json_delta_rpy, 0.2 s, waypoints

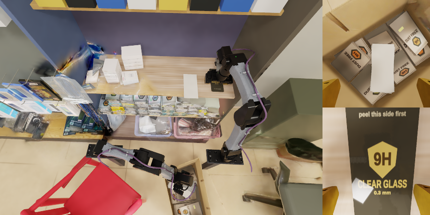R 385 -287 713, 24 0 -97, 0 -100 0, 88. L -152 -150 290, -21 -44 -88, -92 40 2, 90. Camera -187 8 1464, 46 2 -89, 5 -100 0

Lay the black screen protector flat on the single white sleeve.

{"right": {"position": {"x": 2.3, "y": -4.2, "z": -4.9}, "rotation": {"roll": -0.2, "pitch": -1.7, "yaw": 0.0}, "grip": 0.95}, "left": {"position": {"x": 1.0, "y": 1.2, "z": -2.1}, "rotation": {"roll": 0.1, "pitch": -0.2, "yaw": 0.1}}}
